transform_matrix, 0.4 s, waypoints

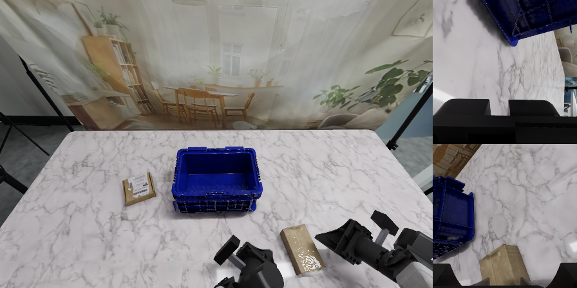R 291 -329 79, 72 40 -57, -12 -73 -67, 41. L 265 -176 32, 78 -34 -52, 32 -50 81, 0. Camera 102 -10 715, 68 1 -74, 2 -100 0
right matrix: 0.681 -0.121 0.723 0.291 -0.553 -0.732 0.398 -0.329 0.481 -0.671 -0.565 0.079; gripper: 0.041
left matrix: 0.536 0.319 0.782 0.265 0.796 -0.499 -0.342 -0.176 0.281 0.806 -0.521 0.032; gripper: 0.000

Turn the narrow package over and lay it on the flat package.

right matrix: 0.681 -0.122 0.722 0.291 -0.554 -0.731 0.399 -0.329 0.479 -0.671 -0.566 0.079; gripper: 0.042
left matrix: 0.513 0.329 0.792 0.274 0.819 -0.464 -0.337 -0.182 0.257 0.822 -0.508 0.041; gripper: 0.001
